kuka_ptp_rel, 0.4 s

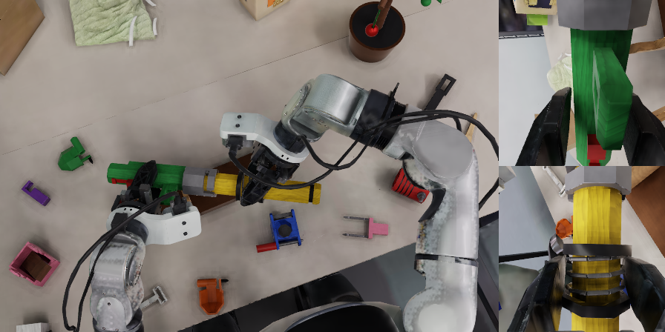R joints -93 -42 74 19 88 71 46, 259 -4 157, -25 61 -76, 75 -38 -55, 42. L joints -16 33 5 -29 43 -2 -70, 326 123 151, 75 -40 -53, -50 17 -85, 30. Camera 66 65 940, 28 -10 -96, -33 -94 0

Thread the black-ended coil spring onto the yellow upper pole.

R: PTP_REL {A1 -0.88, A2 3.27, A3 0.58, A4 3.53, A5 -0.40, A6 -0.24, A7 0.46}
R: GRIP(36.0)
L: PTP_REL {A1 0.00, A2 0.00, A3 0.00, A4 0.00, A5 0.00, A6 -0.05, A7 -0.02}
L: GRIP(0.0)
